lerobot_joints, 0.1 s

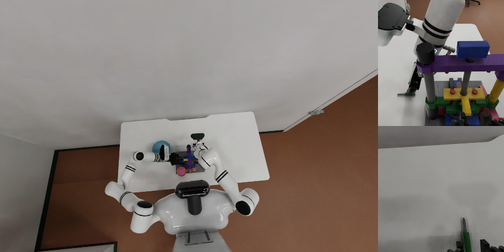R joints 113 118 -56 64 177 -3 224, 426 -84 53, 39 0 -92, -2 -100 0, 30. L joints -25 -87 112 83 -98 -69 73, 293 73 174, -1 -72 -69, -100 1 1, 25. Camera 74 11 1396, 36 -2 -93, -10 -100 -1
{"right_j1.pos": 112.8, "right_j2.pos": 118.0, "right_j3.pos": -56.2, "right_j4.pos": 64.0, "right_j5.pos": 177.4, "right_j6.pos": -2.8, "right_j7.pos": 223.9, "right_grip.pos": 51, "left_j1.pos": -25.5, "left_j2.pos": -87.0, "left_j3.pos": 112.1, "left_j4.pos": 82.8, "left_j5.pos": -98.3, "left_j6.pos": -68.5, "left_j7.pos": 73.2, "left_grip.pos": 44}

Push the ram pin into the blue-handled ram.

{"right_j1.pos": 109.1, "right_j2.pos": 120.1, "right_j3.pos": -57.7, "right_j4.pos": 58.6, "right_j5.pos": 177.3, "right_j6.pos": -4.7, "right_j7.pos": 223.6, "right_grip.pos": 50, "left_j1.pos": -25.5, "left_j2.pos": -87.0, "left_j3.pos": 112.1, "left_j4.pos": 82.8, "left_j5.pos": -98.3, "left_j6.pos": -68.5, "left_j7.pos": 73.2, "left_grip.pos": 45}
